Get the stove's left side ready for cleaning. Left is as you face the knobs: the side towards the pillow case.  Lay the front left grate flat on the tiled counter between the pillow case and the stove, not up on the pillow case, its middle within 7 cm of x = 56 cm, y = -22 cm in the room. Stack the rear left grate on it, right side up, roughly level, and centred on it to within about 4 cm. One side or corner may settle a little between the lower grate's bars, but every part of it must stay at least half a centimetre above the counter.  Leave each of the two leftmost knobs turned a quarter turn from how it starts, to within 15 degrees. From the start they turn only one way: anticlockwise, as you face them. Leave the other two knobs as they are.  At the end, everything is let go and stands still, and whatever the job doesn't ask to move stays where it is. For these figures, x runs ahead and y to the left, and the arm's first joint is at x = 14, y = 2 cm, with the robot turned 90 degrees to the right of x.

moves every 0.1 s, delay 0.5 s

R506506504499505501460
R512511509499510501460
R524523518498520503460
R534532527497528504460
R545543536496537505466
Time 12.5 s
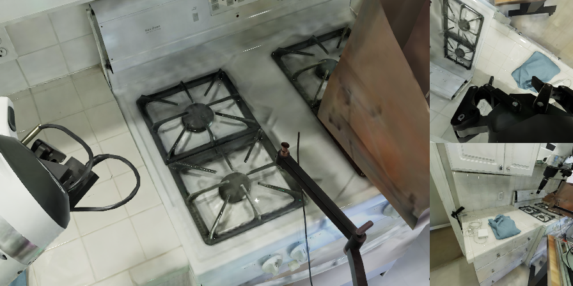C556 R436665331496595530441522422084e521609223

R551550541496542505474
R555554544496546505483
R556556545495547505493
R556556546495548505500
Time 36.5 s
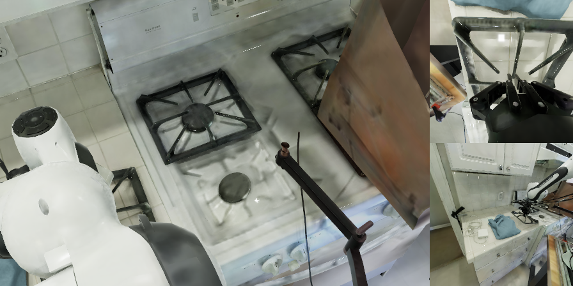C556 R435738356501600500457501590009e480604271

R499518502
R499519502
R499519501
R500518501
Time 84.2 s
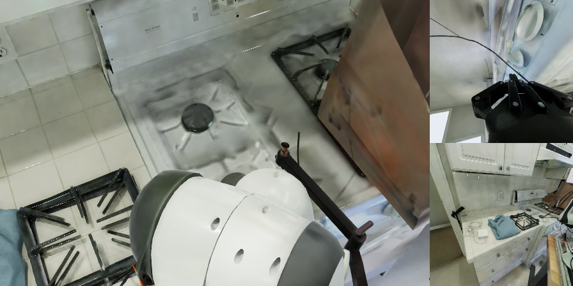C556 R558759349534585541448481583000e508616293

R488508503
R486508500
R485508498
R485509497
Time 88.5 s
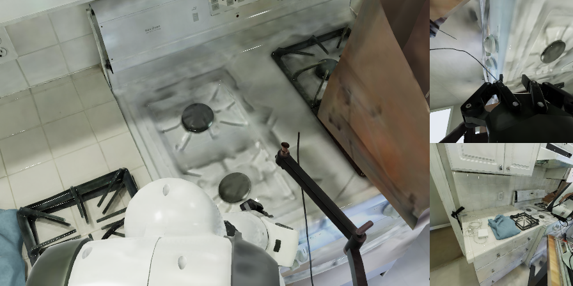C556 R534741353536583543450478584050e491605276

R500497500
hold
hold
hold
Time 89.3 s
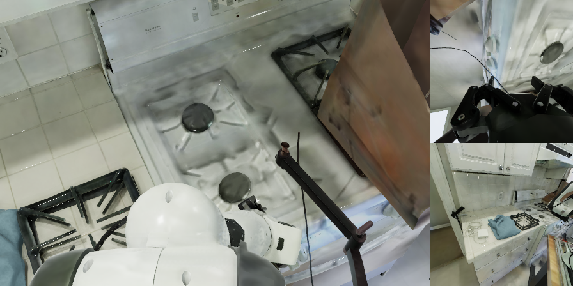C556 R534741353534584542448479583084e492604273

hold
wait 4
R510508496500501500460
R519515490500501500460
R529523485500501500460
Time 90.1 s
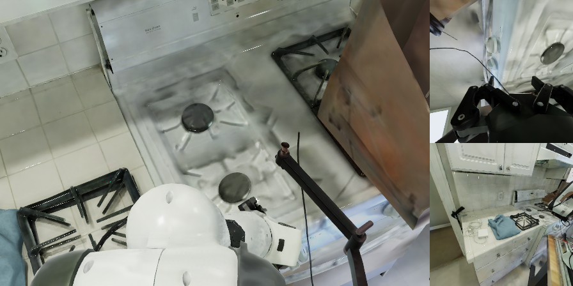C556 R535741352534584542448479583084e492604273

R536527481500502499460
R537528486500502499460
R536527494500502499460
R535525504500502499460
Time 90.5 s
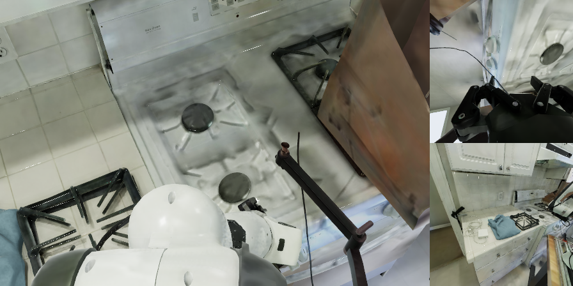C556 R535741353533584543447479582077e493604273

R535524512500502499464
R534523516501502499473
R532522518501502499482
R523518515501501499491
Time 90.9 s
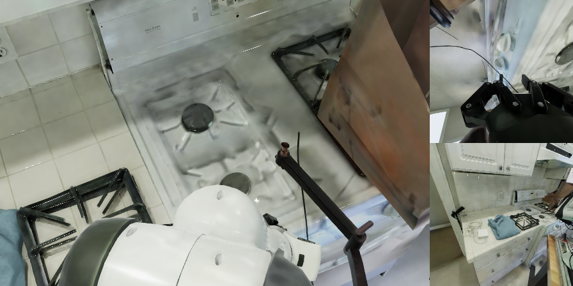C556 R543748348532585543447479582041e498606278

R517517514
R512515514
R510515513
R509516512
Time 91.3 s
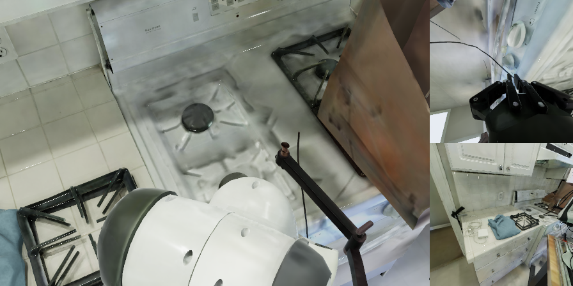C556 R552753348532585542448479583004e503610286

R508513511
R507513510
R506512510
R505511509
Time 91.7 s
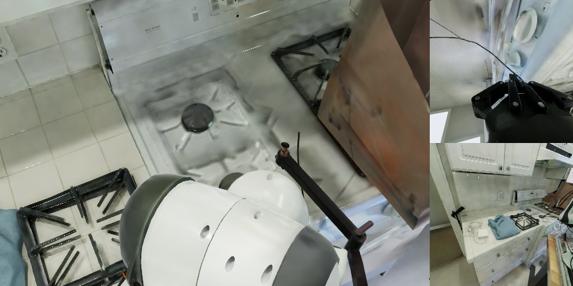C556 R556757349533585541448480583000e506614291

R505512509
R505513509
R505512509
R504509509
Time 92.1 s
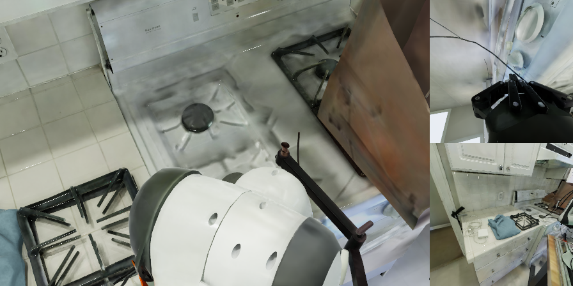C556 R558760350533585541448481583000e507616295

R504507509
R503505509
R503504509
R503503509
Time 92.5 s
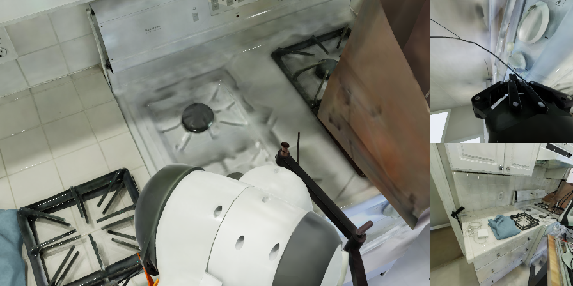C556 R558762350533585541448481583000e508618297

R503503507
R502502505
R501502502
hold
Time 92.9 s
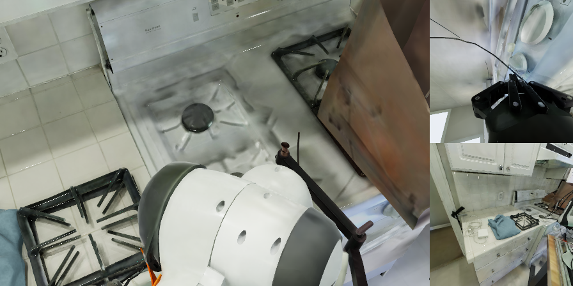C556 R559764350533585541448481583000e509620299

hold
hold
hold
hold
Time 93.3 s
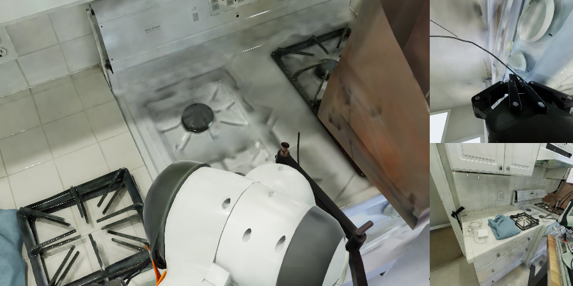C556 R559764352533584542448479583000e510621300

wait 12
R497499499
R495499498
R492499496
R490499495
R489499495
R489499494
R489498494
R489499493
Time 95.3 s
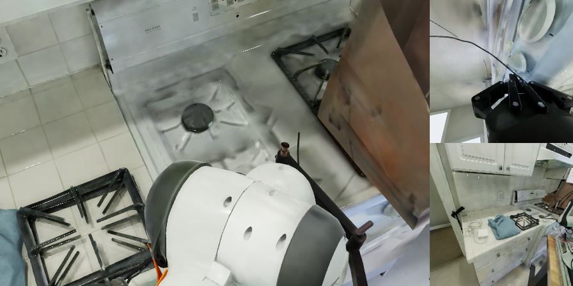C556 R559765352533584542448479583000e510621300

R487499493
R486500492
R486501491
R486501491
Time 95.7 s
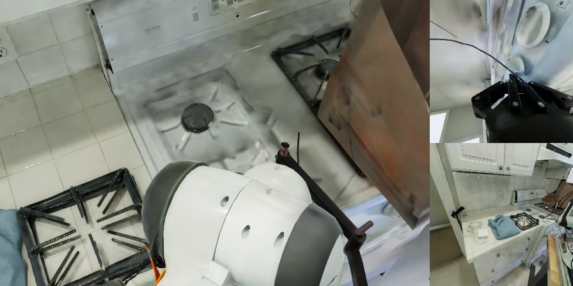C556 R557765352533584543447479582000e509621300

R489501492
R489502492
R488504491
R489504491
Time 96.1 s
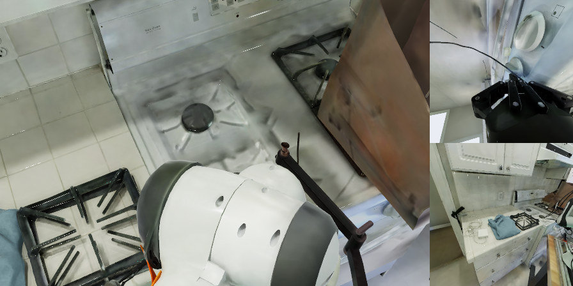C556 R555765351533584543447479582000e508621300

R489506491
R489507490
R491507491
R493506492
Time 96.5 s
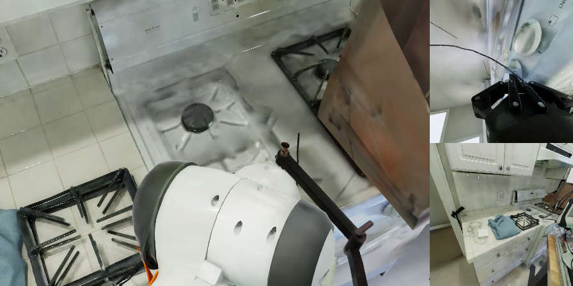C556 R553765350533584543447479582000e507621301

R495506493
R496506495
R496506495
R497505495
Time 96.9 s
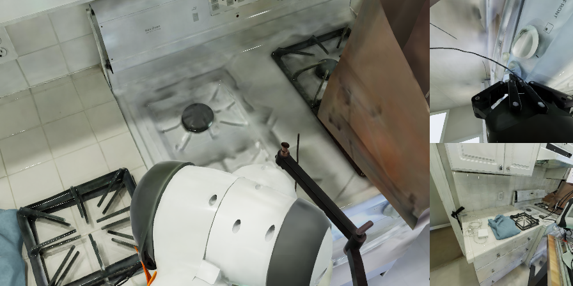C556 R551765349533584544447478582000e507621301

R497505496
R498505497
R499504499
R501503500
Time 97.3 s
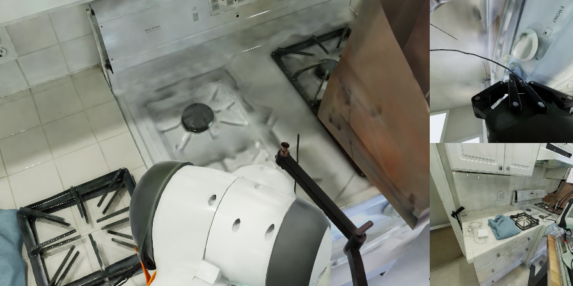C556 R550765348533584543447478582000e506621301

R502502501
R502500501
R502500502
R502499502
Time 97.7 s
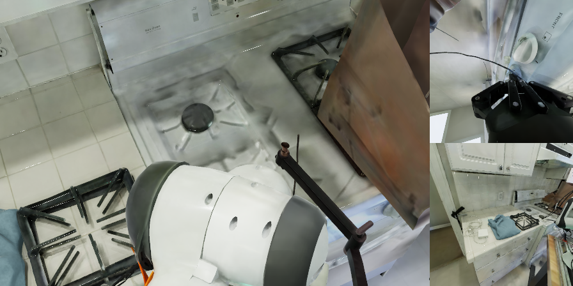C556 R549766347533584542448479583000e505621301

R502499502
R502499502
R502499502
R502499502
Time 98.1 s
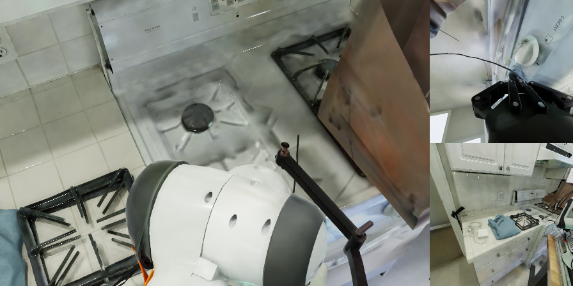C556 R549766347533584542448479583000e505622302

R502499502
R502500501
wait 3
R498490497
R495480495
R489464495
R481449495
R470442499499498501540
R460440503499498502540
R453444508498497503540
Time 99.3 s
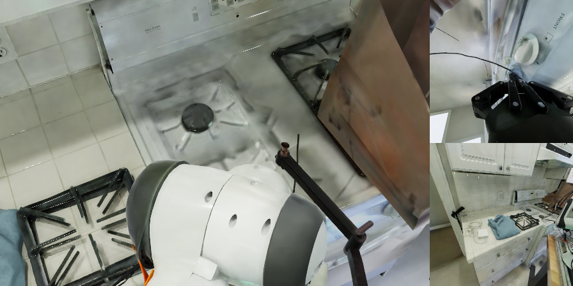C556 R550766347534584542448479583000e505621301

R449450511498496503540
R459466506498495504540
R471480503499495504540
R485491500499496504540
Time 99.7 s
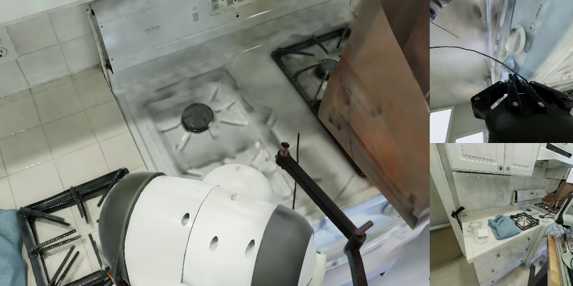C556 R548756349537583542450479584007e499614293

R494496496498497502539
R496498495498497502530
R495498497498497502522
R494498499499496502513
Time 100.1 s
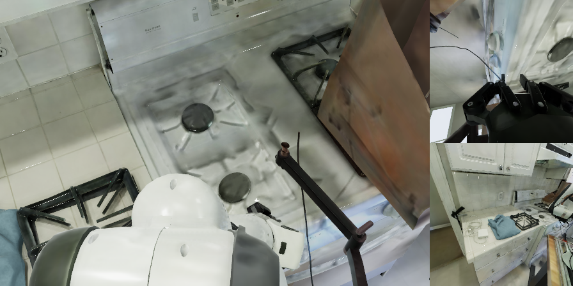C556 R537743353537583542450480584041e491606278

R495497499499497502500
R497497499
R498498498
R500499498
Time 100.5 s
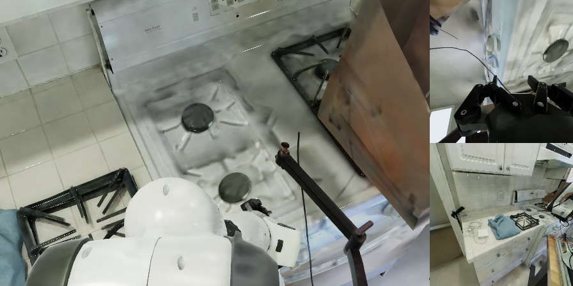C556 R536742353536583542450479584075e491605275

R500500498
R500502497
R500502497
R500502498
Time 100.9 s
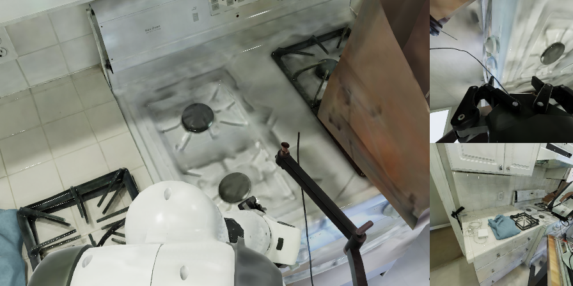C556 R534741353534584542448479583084e492604274

R501501499
hold
hold
hold
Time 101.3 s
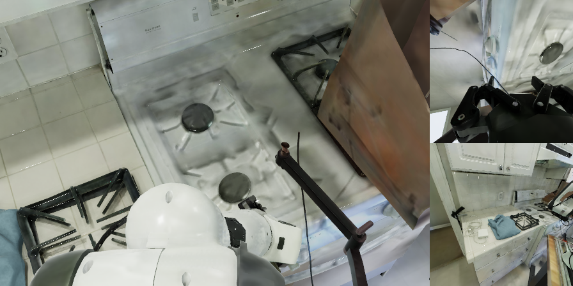C556 R534741353533584542448479583084e492604273

hold
hold
hold
hold
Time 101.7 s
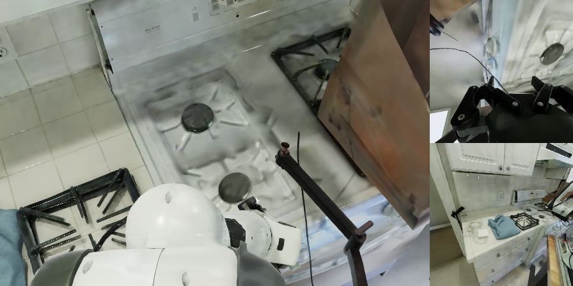C556 R534741352533585542448479583084e492604273

hold
hold
hold
hold
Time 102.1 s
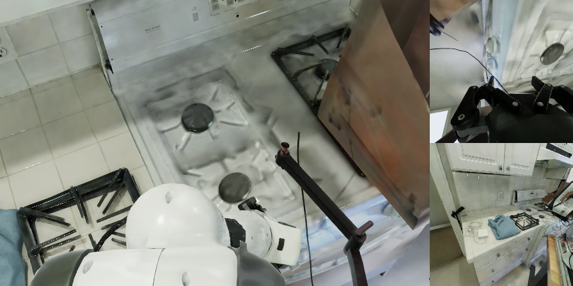C556 R534741352533585542448479583084e492604273

hold
hold
hold
hold
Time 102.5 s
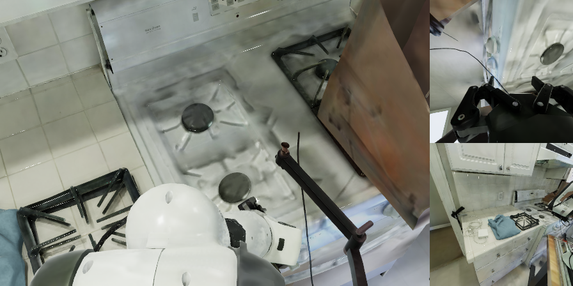C556 R534741352533585542448479583084e492604273

done
